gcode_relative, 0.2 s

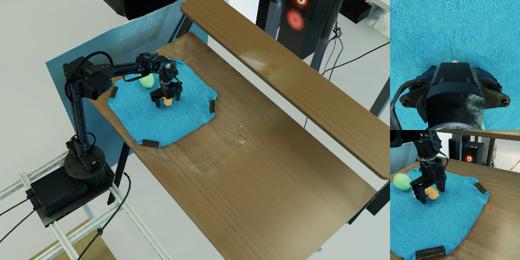R 299 53 17, 2 1 -100, -98 18 -2, 56. Camera -90 -608 980, 33 45 -83, 80 -60 0

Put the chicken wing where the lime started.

G91 G1 X0.1 Y0.3 Z-0.4 A0.0 B0.0 C0.0 S55.8
